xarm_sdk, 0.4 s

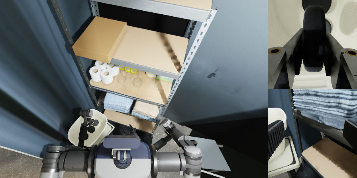R 370 3 -293, 83 53 -18, 53 -84 -3, 73. L 440 377 -377, 10 -1 -99, 57 82 5, 20. Camera -103 -34 1136, 54 -2 -84, 0 -100 3
right.set_servo_cartesian([370.0, 2.5, -292.5, -169.1, -79.6, 21.6])
right.set_gripper_position(829)
left.set_servo_cartesian([439.9, 376.6, -377.0, 176.9, 5.2, 144.7])
left.set_gripper_position(227)

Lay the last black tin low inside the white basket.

right.set_servo_cartesian([370.0, 2.7, -292.7, -168.0, -79.4, 20.6])
right.set_gripper_position(846)
left.set_servo_cartesian([425.4, 424.7, -456.5, 158.7, 0.0, 139.5])
left.set_gripper_position(198)
